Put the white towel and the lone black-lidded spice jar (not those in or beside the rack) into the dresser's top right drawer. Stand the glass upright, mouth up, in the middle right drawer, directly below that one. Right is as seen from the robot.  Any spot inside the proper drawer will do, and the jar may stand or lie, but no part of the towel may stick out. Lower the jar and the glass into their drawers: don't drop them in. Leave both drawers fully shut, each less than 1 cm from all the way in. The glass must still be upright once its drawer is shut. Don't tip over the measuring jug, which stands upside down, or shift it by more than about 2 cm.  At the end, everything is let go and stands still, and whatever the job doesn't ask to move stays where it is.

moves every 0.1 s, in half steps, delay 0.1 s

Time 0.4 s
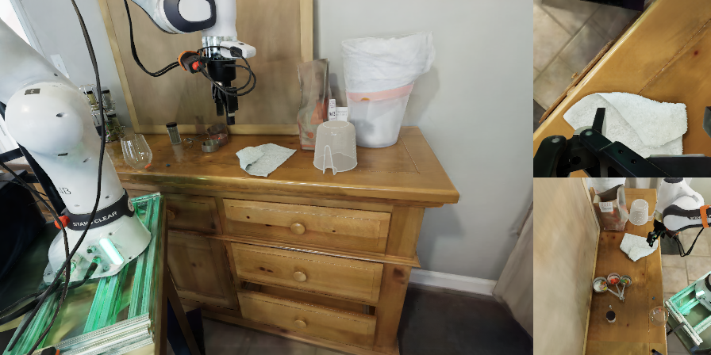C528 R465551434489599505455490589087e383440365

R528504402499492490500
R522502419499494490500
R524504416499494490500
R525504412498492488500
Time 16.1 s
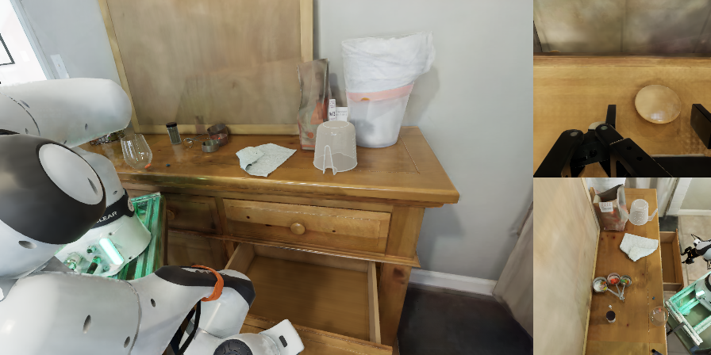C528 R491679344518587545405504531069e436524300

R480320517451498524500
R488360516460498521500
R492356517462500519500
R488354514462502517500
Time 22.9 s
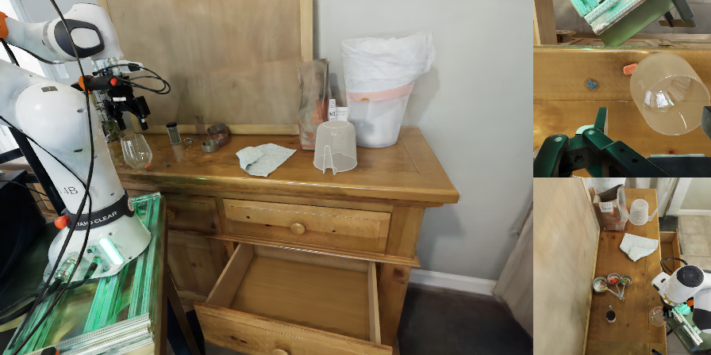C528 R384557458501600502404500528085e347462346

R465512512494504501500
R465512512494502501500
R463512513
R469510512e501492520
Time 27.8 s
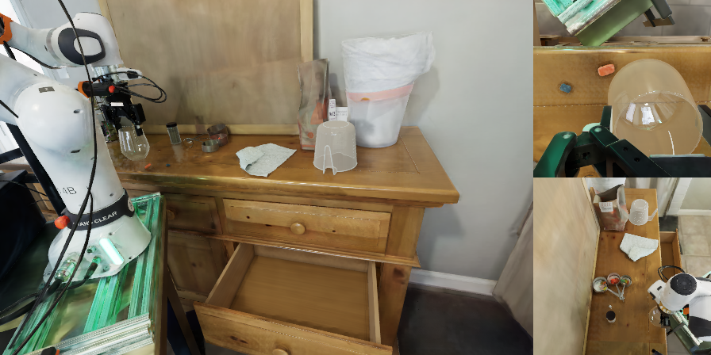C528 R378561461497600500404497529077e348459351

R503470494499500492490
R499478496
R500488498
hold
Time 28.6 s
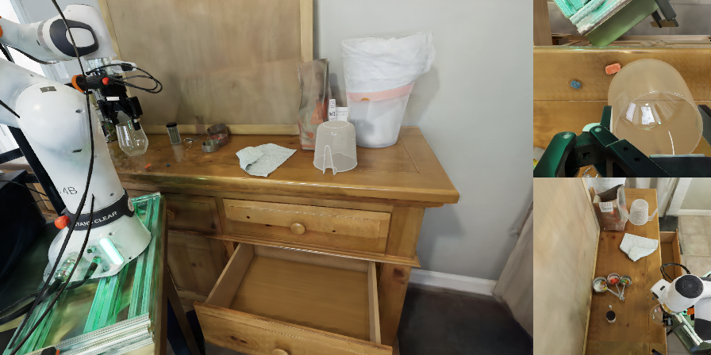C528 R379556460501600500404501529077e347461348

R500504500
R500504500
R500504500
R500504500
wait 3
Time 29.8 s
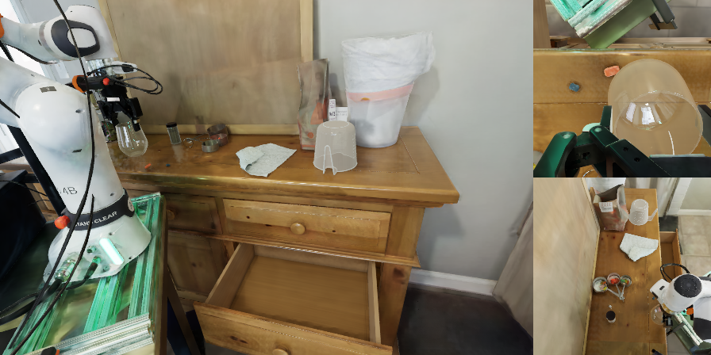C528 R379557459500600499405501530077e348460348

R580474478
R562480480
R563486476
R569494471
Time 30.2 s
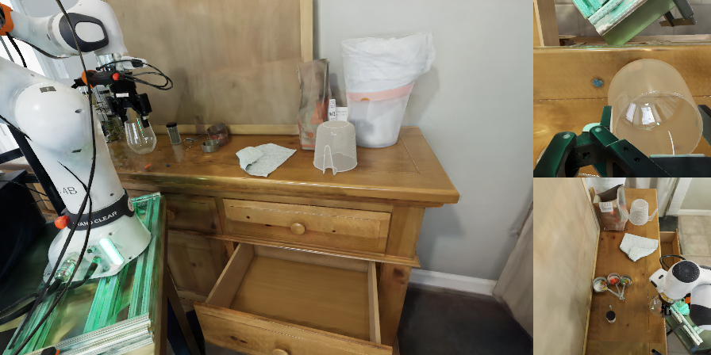C528 R389554457500600500405500531077e349459349

R583496467
R569496471
R573496473
R577494472
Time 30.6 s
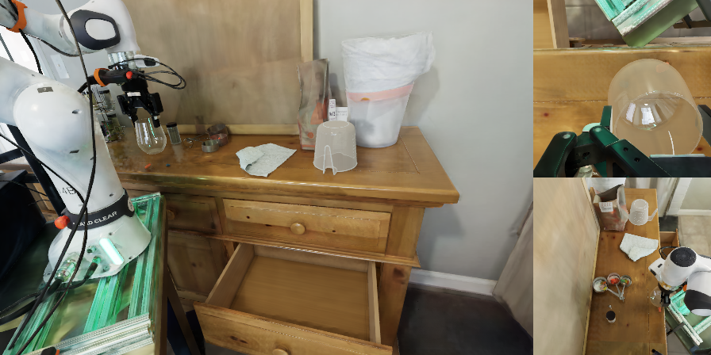C528 R399554454499600499405499531077e349458350

R589494471504496498490
R574494477504496498490
R576496476504496498490
R579496474503496496490
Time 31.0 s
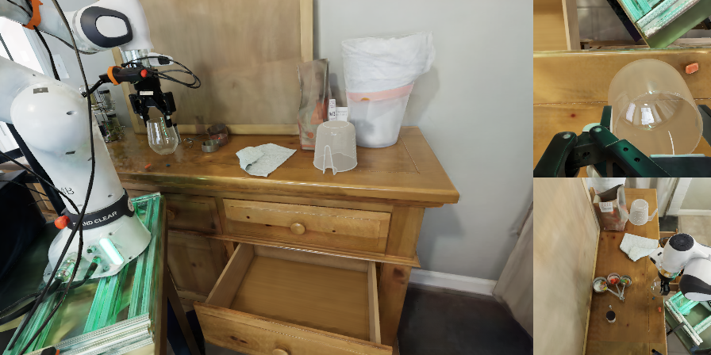C528 R410554450498600498405499532077e349458353

R587498471503496496490
R570498477504496498490
R571500475504494498490
R573500471504494498490
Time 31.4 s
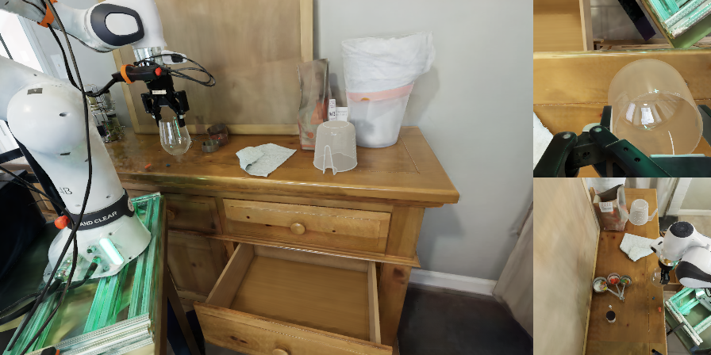C528 R423553445499600499405500532077e349456357

R582500465502494498490
R563500474
R563500470
R566500465
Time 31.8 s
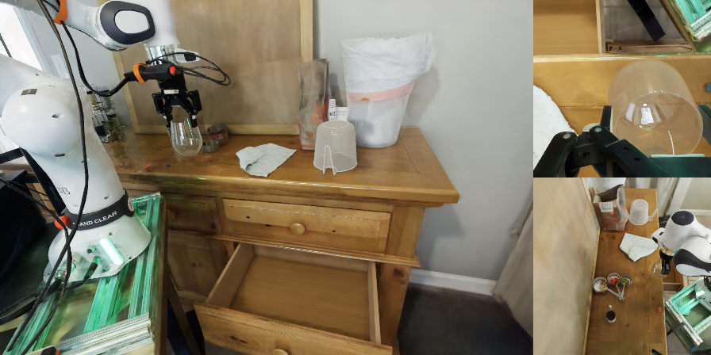C528 R434553439499600499405500531077e351455360

R575500456
R558500466
R558500462
R559500456
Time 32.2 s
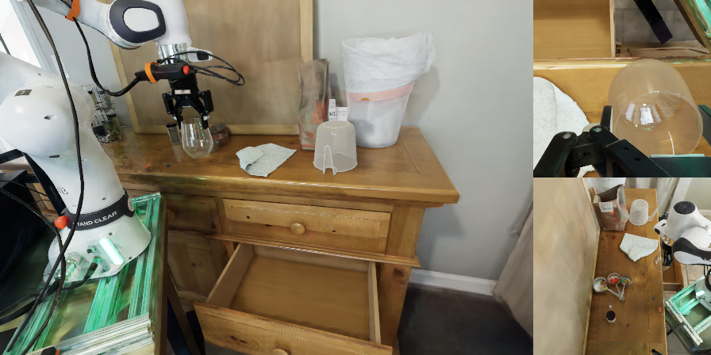C528 R442553434499600499405500531077e352453363

R568500447
R551500459
R551500455
R554500449
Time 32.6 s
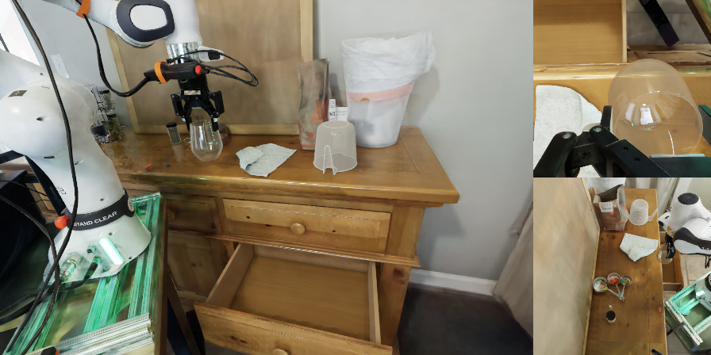C528 R451553425499600499405499531077e354451366

R561498438
R548500452
R546500448
R547500444
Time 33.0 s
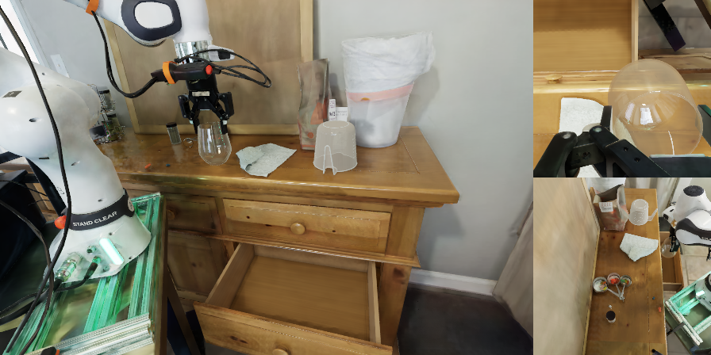C528 R458553417499600499405499531077e356450369

R554498431
R543498444
R545500442
R547500438
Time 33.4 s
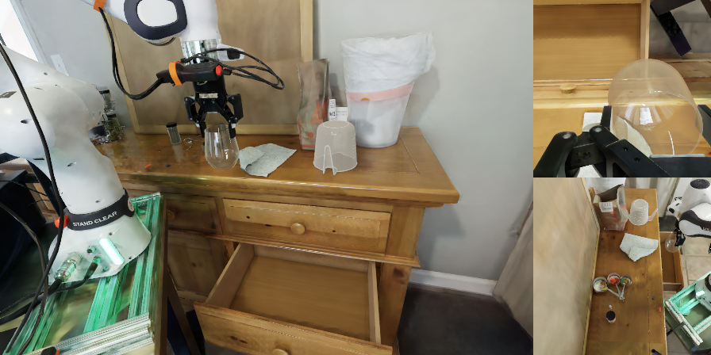C528 R465553407499600499405499531077e358449371

R554498429
R543498444
R545500444
R551502441
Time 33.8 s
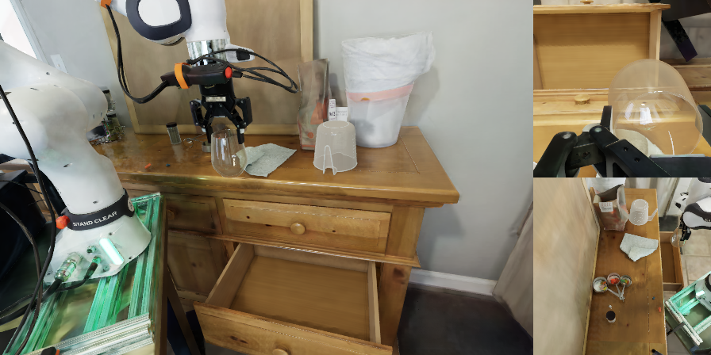C528 R471554396499600499405499531077e362447373

R558502432
R560514430
R562526432
R554528447
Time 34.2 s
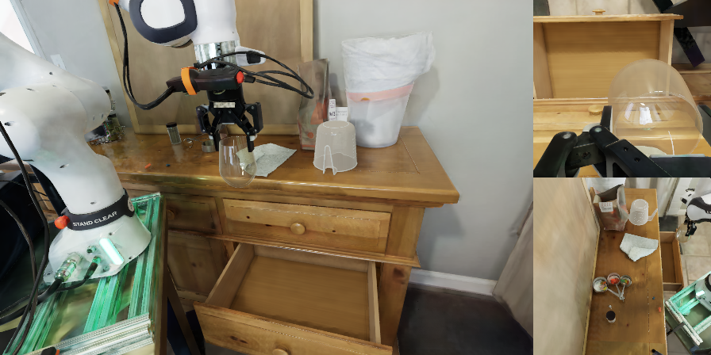C528 R478556385500600499405500531077e368444375

R549544456
R548556462
R541554471
R535566477
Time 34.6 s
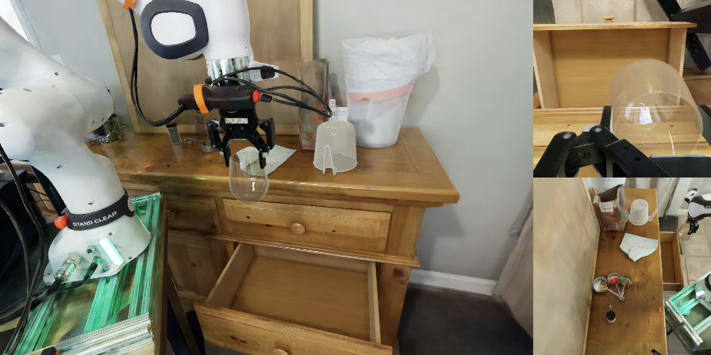C528 R483564377500600499405500531077e380441376

R530574484
R529582488
R523592491
R519596494
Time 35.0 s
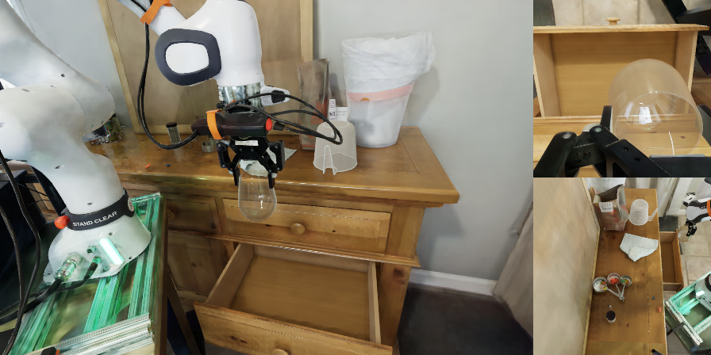C528 R487576375499600499405500531077e394439375

R518600496
R516576498
R516576500
R518578502
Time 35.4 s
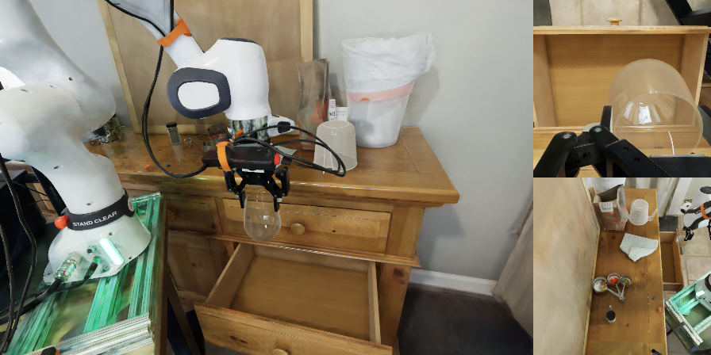C528 R487590373499600500404499530077e411439373

R523586503
R521570507
R521576507
R525580505
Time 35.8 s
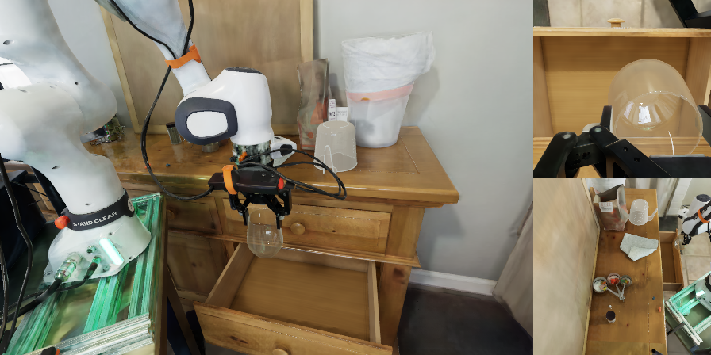C528 R488601373499600499404499529077e426443370

R527588503
R523574503
R521578509
R524582511
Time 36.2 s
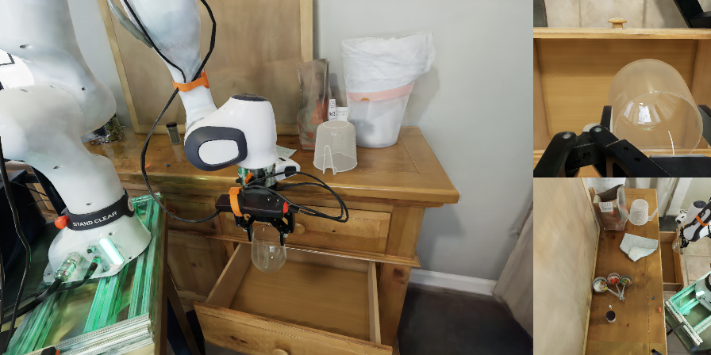C528 R489612372499600499404499529077e439449367

R526588511
R524574511
R523578509
R525582509
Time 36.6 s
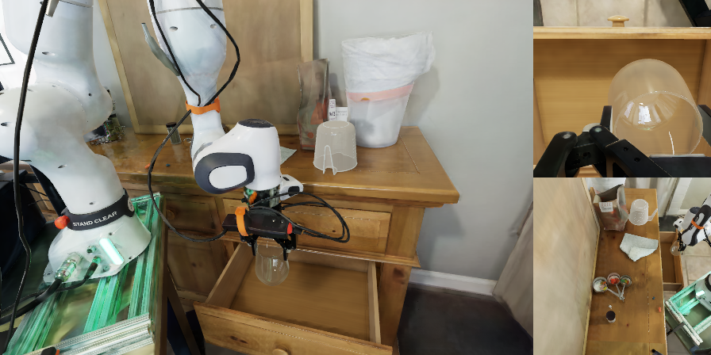C528 R490624372498600500404498529077e452458369

R525588509
R521572509
R521578509
R523580509
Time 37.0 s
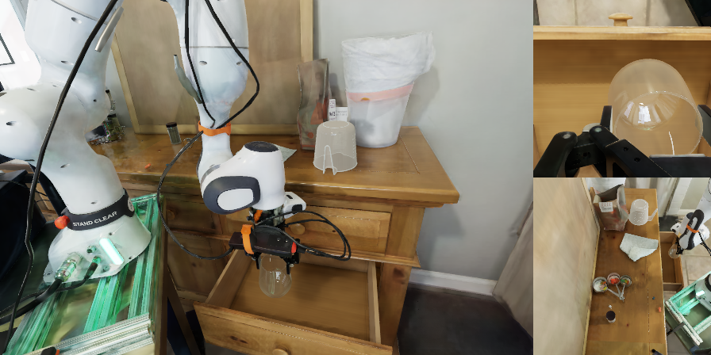C528 R491638372498600500404498529077e464470371

R525588509
R523572509
R523578509
R525580509
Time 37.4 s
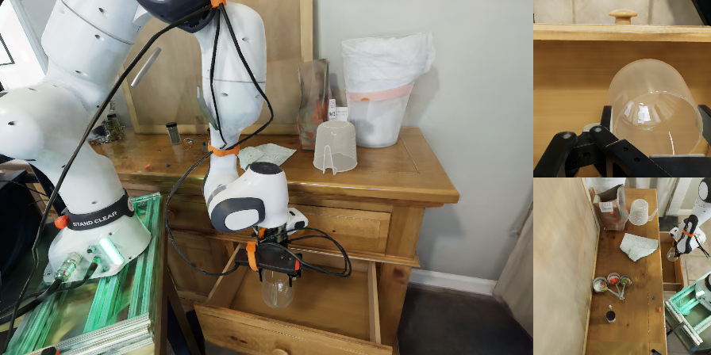C528 R492650372498600500404498528077e471482373

R527588509499504494490
R525570509499504494490
R523576509499504494490
R521580509
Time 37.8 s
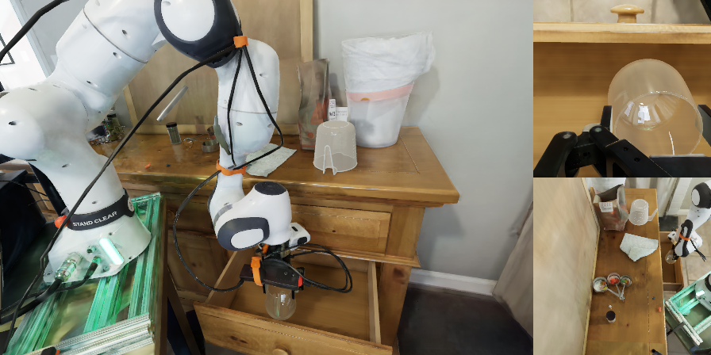C528 R493662372498600500404498528077e476494373

R523576509
R522578511
R520572512
R520564514
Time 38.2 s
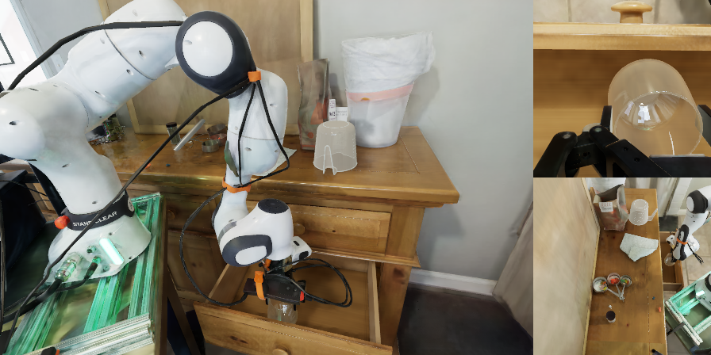C528 R493673371498600500404498528077e479505374

R520544514
R520536516
R520528516
R518522516
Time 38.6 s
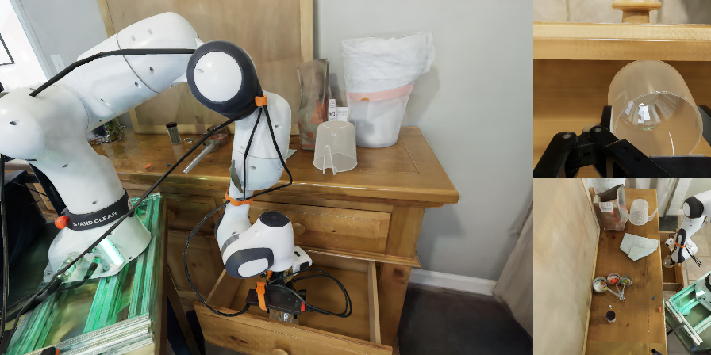C528 R494681371498600500404498528077e480513374

R516518516
R516516518
R514514518
R514514518
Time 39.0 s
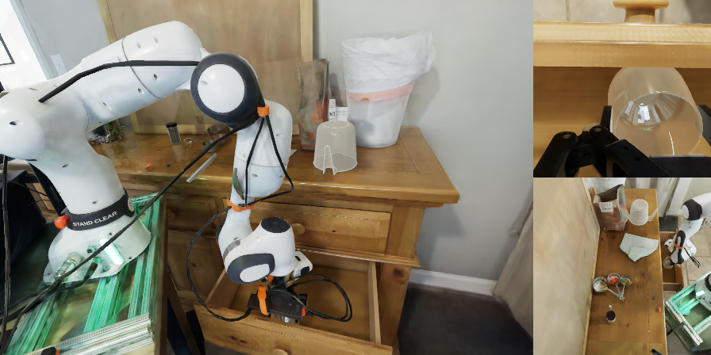C528 R494685371498600499404499528077e481517374

R514514518
R514508516
R514508516
R514508516
R514508516
R514508516
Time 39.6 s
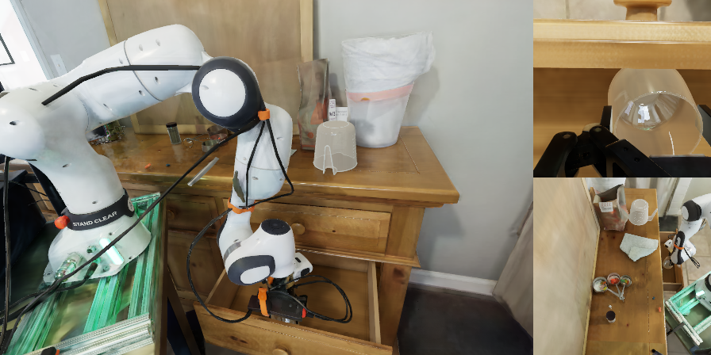C528 R495685371499600500404499529077e481518375

R512508515
R505506511
R503506508
R501506506
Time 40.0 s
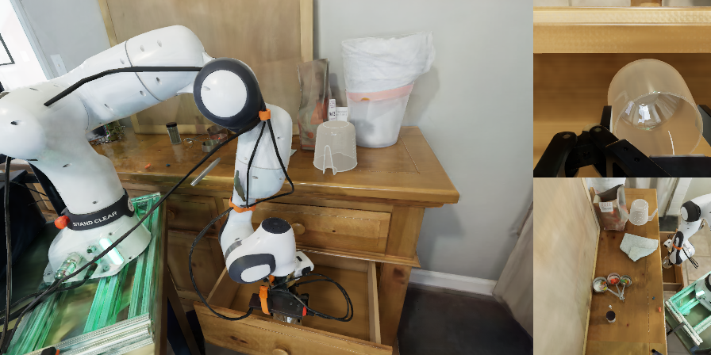C528 R496686372500600500405500530077e481518375

R501506506
R501506506
R501506506
R501506506
R501506506
R499506506
R499506504
R499506504
R499506504
R500504502
R500500500
R500500500500500500514
R500500500500500500510
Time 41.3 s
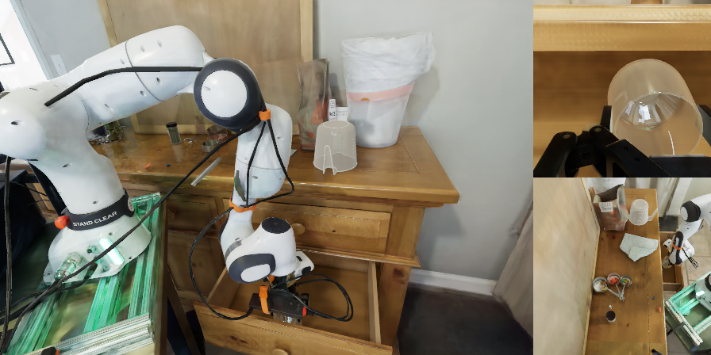C528 R496686372500600500405500530077e481519376

R500500500500500500510
R500498500500500500506
R500494500
R500490500
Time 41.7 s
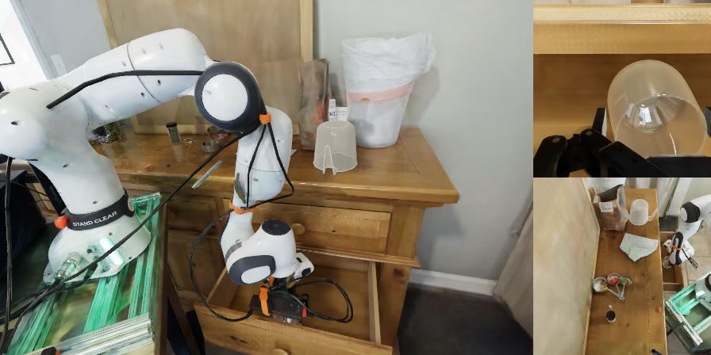C528 R496687372500600499405500530087e481519376

R500488500
R498488500
R498490500
R498490500
R498490500
R496452501
R496416499
R495378491504498501500
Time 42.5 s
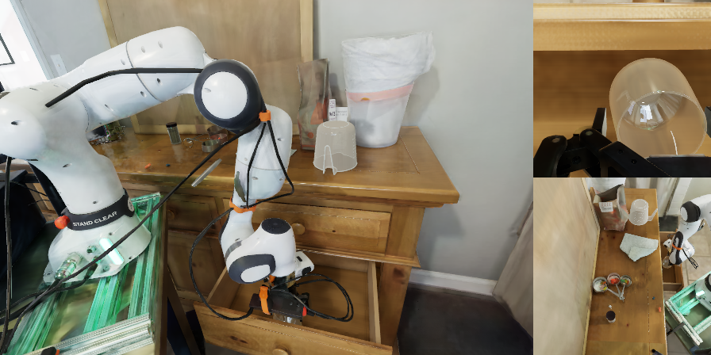C528 R496684372501600500405501530087e480515375

R492354481508498499500
R483350462512498500500
R475354449516498500500
R469390429516498500489
